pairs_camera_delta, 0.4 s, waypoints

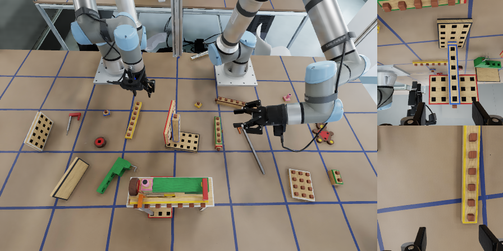R -224 -150 855, -5 49 87, -100 -9 -1, 66. L 185 -27 694, -91 7 41, -15 86 -49, 59. Camera 809, 4 -50 -87

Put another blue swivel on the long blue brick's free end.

R: position x=-167 y=+19 z=-14 rotation rx=+0.8 ry=-9.3 rz=-16.7 grip=+1 | L: position x=+0 y=+0 z=+0 grip=-1
